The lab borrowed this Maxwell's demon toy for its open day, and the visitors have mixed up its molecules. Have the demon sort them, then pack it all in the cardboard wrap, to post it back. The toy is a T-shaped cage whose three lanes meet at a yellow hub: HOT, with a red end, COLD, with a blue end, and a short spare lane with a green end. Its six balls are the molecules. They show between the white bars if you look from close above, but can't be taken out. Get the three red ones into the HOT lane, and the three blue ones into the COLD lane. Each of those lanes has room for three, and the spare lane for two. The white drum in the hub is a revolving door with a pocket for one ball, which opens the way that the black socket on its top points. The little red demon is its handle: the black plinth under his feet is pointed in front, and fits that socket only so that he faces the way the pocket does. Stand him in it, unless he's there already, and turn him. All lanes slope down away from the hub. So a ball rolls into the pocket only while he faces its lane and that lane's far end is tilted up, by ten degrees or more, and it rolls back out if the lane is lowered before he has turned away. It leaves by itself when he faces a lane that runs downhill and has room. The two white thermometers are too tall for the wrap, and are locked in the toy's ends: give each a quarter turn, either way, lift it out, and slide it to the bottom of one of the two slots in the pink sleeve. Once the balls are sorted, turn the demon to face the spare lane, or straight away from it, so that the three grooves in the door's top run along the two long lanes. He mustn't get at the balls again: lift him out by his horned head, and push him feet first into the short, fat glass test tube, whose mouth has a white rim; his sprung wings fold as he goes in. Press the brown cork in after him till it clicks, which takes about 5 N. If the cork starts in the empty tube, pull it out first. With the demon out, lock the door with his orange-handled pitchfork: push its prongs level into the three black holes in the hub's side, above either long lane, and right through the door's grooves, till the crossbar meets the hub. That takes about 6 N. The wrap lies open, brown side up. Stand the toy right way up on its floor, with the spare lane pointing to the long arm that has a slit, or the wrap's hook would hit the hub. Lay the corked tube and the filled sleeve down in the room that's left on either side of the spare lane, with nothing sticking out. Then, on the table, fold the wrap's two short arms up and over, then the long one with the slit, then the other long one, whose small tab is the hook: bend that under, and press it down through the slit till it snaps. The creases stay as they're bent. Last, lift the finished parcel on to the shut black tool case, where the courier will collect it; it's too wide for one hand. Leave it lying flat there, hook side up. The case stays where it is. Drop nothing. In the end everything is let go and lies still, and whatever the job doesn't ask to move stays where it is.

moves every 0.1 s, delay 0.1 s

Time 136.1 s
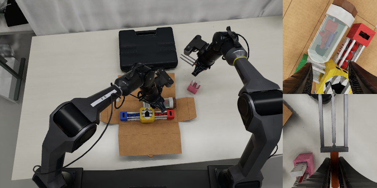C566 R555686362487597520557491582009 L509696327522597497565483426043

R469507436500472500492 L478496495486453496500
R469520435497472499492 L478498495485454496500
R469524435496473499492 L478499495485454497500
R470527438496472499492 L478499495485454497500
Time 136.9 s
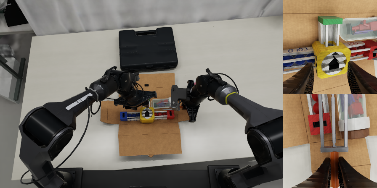C566 R537700321483599500500500600009 L496695322532594495593469522042

R484515493500495501492 L478502495484455497500
R489510498 L478503495484455497500
R494507499 L478504495483455498500
R498504498 L479505495483455498500
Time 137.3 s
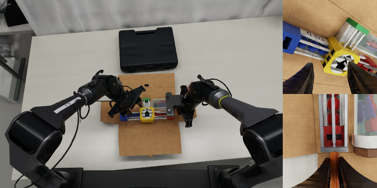C566 R534703320483599500496499600009 L490696320537593496569475568042

R499503498 L479506495483455498500
R499503498 L479507495483455498500
R499503498 L479508495482455498500
R499502499 L481508496484459498500
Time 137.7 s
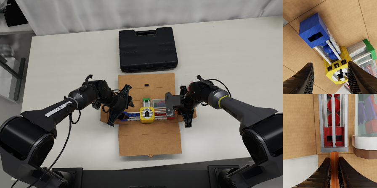C566 R534703319483598500496499600009 L483698319540592498528490595042

L483508496485463498500
L489505497491477499500
L493502499495487499500
L496501500498495500500
